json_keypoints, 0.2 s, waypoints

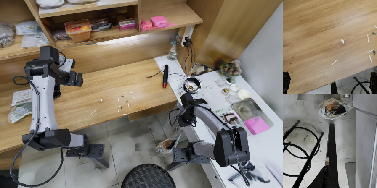R 168 -267 67, -1 0 -100, 23 -97 0, 2. L 271 353 323, 47 0 -88, 0 -100 0, 94. Camera -176 -2 917, 55 0 -84, 4 -100 3
{"right": {"points": [169.9, -267.0, 187.4, 165.7, -256.7, 67.4, 170.6, -277.8, 67.4]}, "left": {"points": [213.8, 353.7, 428.3, 270.5, 296.4, 322.7, 270.5, 410.4, 322.4]}}

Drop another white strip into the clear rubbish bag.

{"right": {"points": [169.7, -267.0, 186.5, 164.8, -250.7, 66.5, 172.5, -284.1, 66.5]}, "left": {"points": [213.7, 353.6, 428.5, 270.4, 296.2, 322.9, 270.5, 410.2, 322.6]}}
